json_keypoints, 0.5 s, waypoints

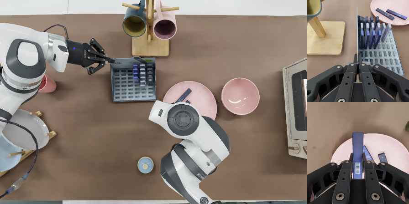R 454 -93 81, 0 -8 -100, 93 37 -3, 18. L 681 155 130, 1 -77 -63, -100 -1 0, 3. Camera 439 -1 854, 12 0 -99, -1 -100 0
{"right": {"points": [454.7, -84.1, 200.6, 436.7, -100.5, 81.6, 471.6, -86.5, 80.3]}, "left": {"points": [680.5, 247.6, 205.7, 669.8, 154.7, 129.5, 693.0, 154.9, 129.6]}}

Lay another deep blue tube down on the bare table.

{"right": {"points": [451.8, -25.3, 195.9, 443.1, -36.0, 76.2, 456.2, -20.9, 75.6]}, "left": {"points": [682.4, 252.2, 203.1, 672.2, 160.1, 126.1, 692.4, 160.3, 125.9]}}
